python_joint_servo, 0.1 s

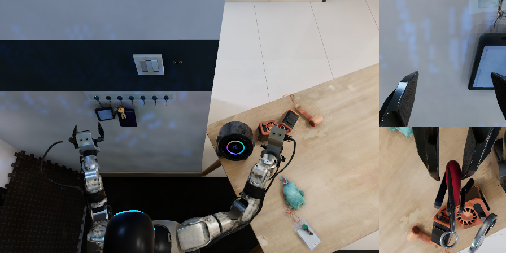R joints -25 -61 -36 17 22 68 10, 284 -503 200, 64 -55 -53, 54 82 -20, 23. L joints -40 19 12 -5 -2 35 -2, 447 216 228, 100 9 5, 9 -99 -12, 80. Camera -56 -124 1121, 45 -5 -89, -13 -99 -1
right.servo_j([-0.444, -1.072, -0.630, 0.294, 0.376, 1.188, 0.180])
right.gripper.move(0.023)
left.servo_j([-0.694, 0.324, 0.209, -0.095, -0.042, 0.613, -0.039])
left.gripper.move(0.080)

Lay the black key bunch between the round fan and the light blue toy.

right.servo_j([-0.454, -1.108, -0.608, 0.403, 0.363, 1.233, 0.184])
right.gripper.move(0.000)
